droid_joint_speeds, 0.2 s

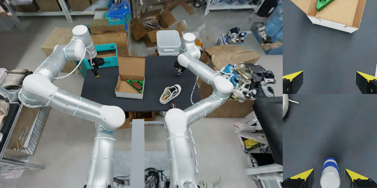R joints -4 62 -5 92 -88 8 2, 912 -390 76, 0 0 -100, 87 49 0, 49. L joints 127 86 8 96 54 14 -11, 739 392 270, 0 0 -100, -99 -12 0, 85. Camera -117 -18 1266, 53 2 -85, 0 -100 -2

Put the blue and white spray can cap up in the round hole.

[0.02, 0.00, -0.03, 0.00, -0.01, 0.02, 0.00, 0.44, 0.00, 0.00, 0.00, 0.00, 0.00, 0.00, 0.00, 0.00]
